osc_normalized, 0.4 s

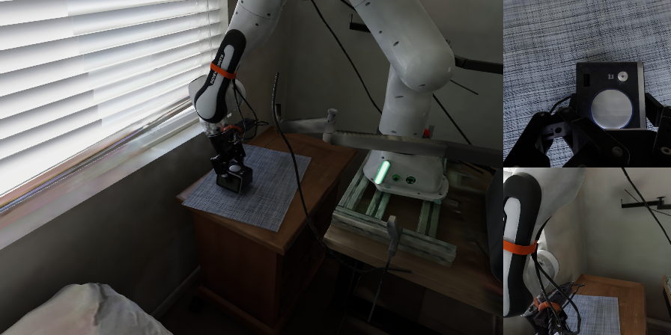R 452 122 47, -39 2 -92, 5 100 0, 76. Camera -48 865 685, 42 -71 -56, -86 -51 0

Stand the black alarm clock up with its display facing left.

[-0.004, -0.001, 0.003, 0.001, -0.006, 0.002, 0.15]
